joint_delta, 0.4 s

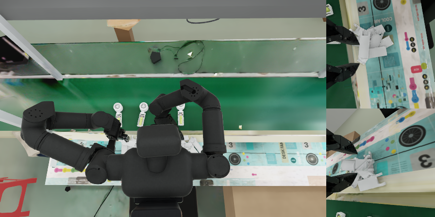R joints 85 -178 -53 -96 -135 79 -21, 166 -129 90, -40 -44 -80, 92 -24 -32, 52. L joints 48 119 14 -144 -37 -17 -50, 179 238 115, -7 0 -100, 16 99 -1, 52. Camera -36 -31 1323, 33 1 -94, 0 -100 -1

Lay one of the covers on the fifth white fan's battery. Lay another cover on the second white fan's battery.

R499500500498497499497499 L543591553528418408585501
